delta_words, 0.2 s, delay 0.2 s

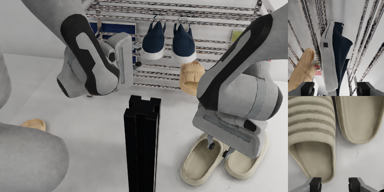R 220 594 469, -20 94 -26, 73 -3 -68, 35. L -21 454 765, 77 -1 63, 0 -100 -1, 56. Camera 704, 0 64 77, 100 0 0

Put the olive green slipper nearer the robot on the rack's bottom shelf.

R right 0 open 1 L left 6 up 8 near 8 tipaway 1 cw 1 open 1
